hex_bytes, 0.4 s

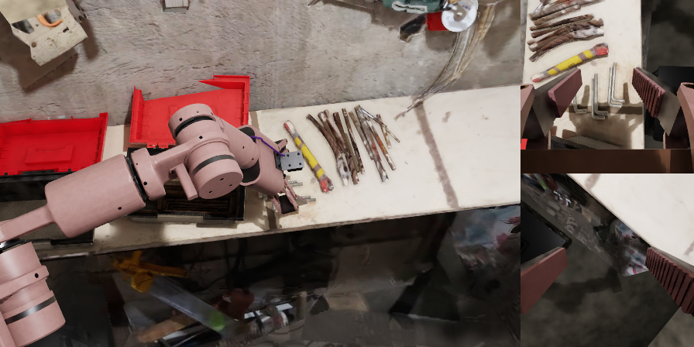R 452 759 384, 0 97 26, 72 -18 67, 81. L 62 836 475, 44 87 24, 14 20 -97, 59. Camera 905, 0 86 51, 100 0 0

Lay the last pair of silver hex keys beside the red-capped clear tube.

8008008008008008000008007F77AD7E87E07FA441
